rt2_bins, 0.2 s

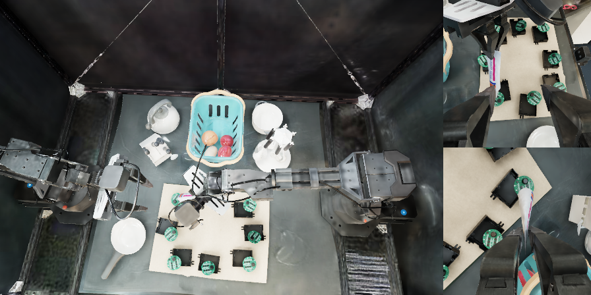R -12 56 172, -1 43 -90, 62 71 33, 5. L -42 169 287, -11 -74 -67, -99 8 8, 50. Camera -149 -20 959, 34 1 -94, 4 -100 1

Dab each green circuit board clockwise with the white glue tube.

0 127 119 145 138 119 143 255 128 128 128 128 128 128 51
